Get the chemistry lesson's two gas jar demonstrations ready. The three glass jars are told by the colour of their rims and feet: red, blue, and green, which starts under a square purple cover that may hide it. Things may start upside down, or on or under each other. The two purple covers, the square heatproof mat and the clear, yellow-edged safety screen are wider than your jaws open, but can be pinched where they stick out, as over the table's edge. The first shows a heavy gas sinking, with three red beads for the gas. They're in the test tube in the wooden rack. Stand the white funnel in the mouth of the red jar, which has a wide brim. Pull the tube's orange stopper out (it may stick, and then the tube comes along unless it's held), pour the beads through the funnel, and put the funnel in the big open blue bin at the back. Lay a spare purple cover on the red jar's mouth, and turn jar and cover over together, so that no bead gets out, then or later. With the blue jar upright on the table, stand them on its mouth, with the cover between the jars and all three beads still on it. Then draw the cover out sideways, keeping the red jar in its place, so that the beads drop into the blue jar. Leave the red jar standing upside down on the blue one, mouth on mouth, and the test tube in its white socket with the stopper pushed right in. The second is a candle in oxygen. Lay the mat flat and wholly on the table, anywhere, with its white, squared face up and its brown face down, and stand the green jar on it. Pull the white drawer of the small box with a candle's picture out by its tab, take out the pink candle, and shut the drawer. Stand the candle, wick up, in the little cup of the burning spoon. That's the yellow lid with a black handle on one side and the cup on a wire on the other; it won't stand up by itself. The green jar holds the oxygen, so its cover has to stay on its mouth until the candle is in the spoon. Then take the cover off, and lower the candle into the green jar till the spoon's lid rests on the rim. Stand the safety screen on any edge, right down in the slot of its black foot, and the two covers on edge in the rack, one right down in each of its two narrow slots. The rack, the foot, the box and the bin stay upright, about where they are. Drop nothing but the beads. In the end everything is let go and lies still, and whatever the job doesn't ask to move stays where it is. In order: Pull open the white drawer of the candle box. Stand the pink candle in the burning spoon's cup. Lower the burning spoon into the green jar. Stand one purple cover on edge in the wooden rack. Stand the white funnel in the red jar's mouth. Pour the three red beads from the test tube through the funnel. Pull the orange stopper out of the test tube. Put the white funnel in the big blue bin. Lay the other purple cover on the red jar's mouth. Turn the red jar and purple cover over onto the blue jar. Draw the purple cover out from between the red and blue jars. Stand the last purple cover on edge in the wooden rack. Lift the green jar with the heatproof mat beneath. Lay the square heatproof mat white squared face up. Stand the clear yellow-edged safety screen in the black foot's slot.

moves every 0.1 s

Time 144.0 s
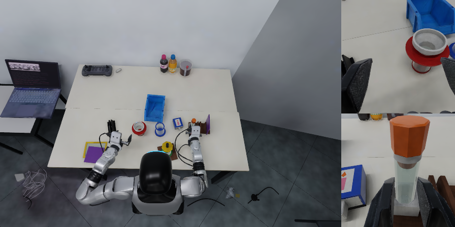C562 R543771375498523597600501502025e545755284 L442751351527539588595502470079e411729269

R500501502501500499523 L512505507487514505506
R500498502501500499518 L514505508486516505500
R499496502 L513508507484516505500
R500494493 L513510507484515506500
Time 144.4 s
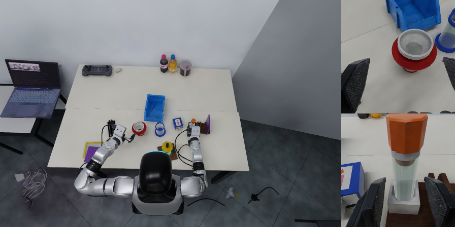C562 R543772374498523597600500502045e545755283 L448750354541551575587504450082e410723280

R499491484 L512511506484514506500
R498491486 L505513501487508504500
R499489488 L500512500490504504500
R500491488 L499508501493503502500
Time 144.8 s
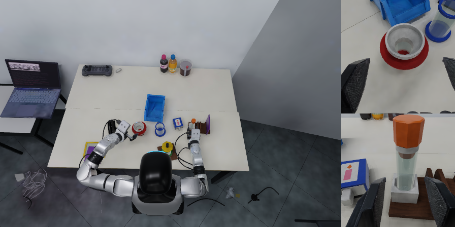C562 R542771369497522597600499503045e546755278 L452752355547563563580501440082e411721288

R501492486 L501501504496503502500
R501492489 L500502503496502501500
R501493493 L499500503497501501500
R502494494 L498500502
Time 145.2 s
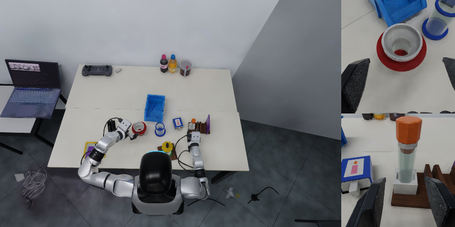C562 R542769365497522597600500504045e547755274 L453753356548566558578499437082e412721291

R503494493 L497499502
R503495492 L498498502
R503494492 L498498503
R503495494 L498497503
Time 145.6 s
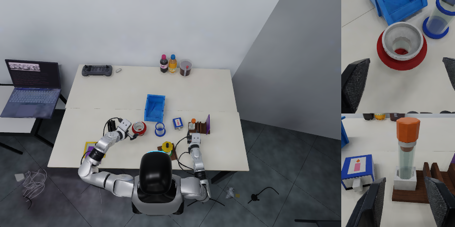C562 R542769362497522597600500504045e547755272 L453753356547566558578499437082e412721291

R503496497 L498498502
R503497499 L499499501
R503498500
R503498500
R503498500
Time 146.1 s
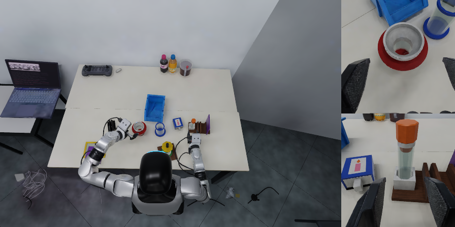C562 R542768362497522598600500503045e547755271 L452753356547566558578499438082e412721291

R502498499
hold
hold
hold
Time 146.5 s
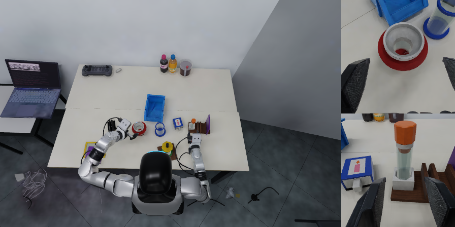C562 R542768362497522598600500503045e548755271 L452753356547566558578499438082e413721291

hold
L506506508
L511512514
L509514512
L504517509
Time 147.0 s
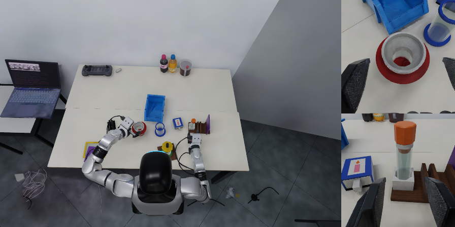C562 R542768362497522598600500503045e548755271 L456755360548565559578499437082e415724295

L505515508
L508514509
L507512508
L506509506
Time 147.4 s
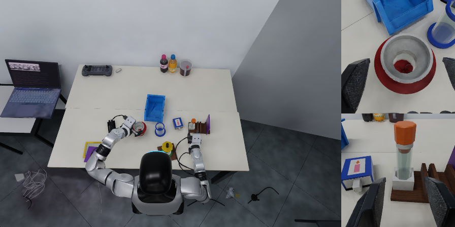C562 R542768362497522598600500503045e548755271 L458759363548566558578499438082e417726298

L505508504
L505507504
L506507505
L506506505
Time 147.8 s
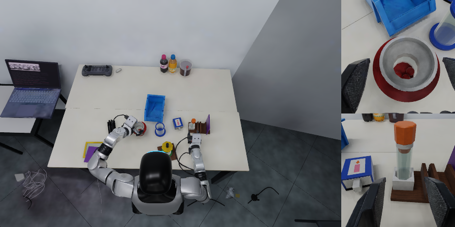C562 R542768362497522598600500503045e548755271 L459761365547566558579499438082e419728299

L505505503
L504504501501502501460
L503502500501502500460
L503501500501502500460
